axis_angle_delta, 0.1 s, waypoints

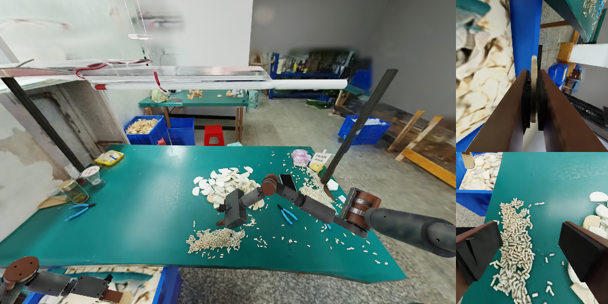R 506 39 132, 1 68 -74, 100 -1 0, 60. L 249 408 43, -7 -75 -65, 2 -66 75, 5. Base. Camera 150 -2 786, 79 0 -61, 0 -100 -1

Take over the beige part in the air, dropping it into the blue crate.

right position: 0.0 0.0 0.0; rotation: 0.91 -0.35 0.22 0.4; gripper: 6.0
left position: -6.0 3.1 -2.8; rotation: 0.84 -0.52 0.16 5.8; gripper: 0.0
base: 0.0 0.0 0.0
